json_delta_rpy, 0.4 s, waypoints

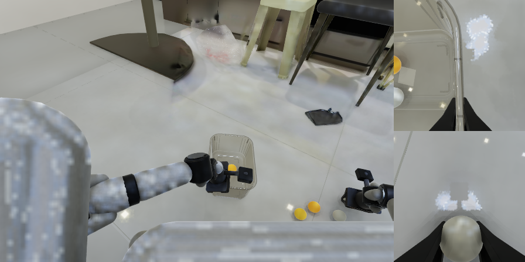R 390 -528 16, 40 -13 -91, -29 -96 1, 33. L 391 -38 118, 4 -35 -94, -98 15 -10, 7. Base. Camera 63 58 744, 69 0 -72, 0 -100 0

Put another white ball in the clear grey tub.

{"right": {"position": {"x": 12.7, "y": 19.8, "z": 42.9}, "rotation": {"roll": -0.2, "pitch": 0.3, "yaw": 5.8}, "grip": 0.31}, "left": {"position": {"x": -0.1, "y": 0.2, "z": -0.1}, "grip": 0.03}}
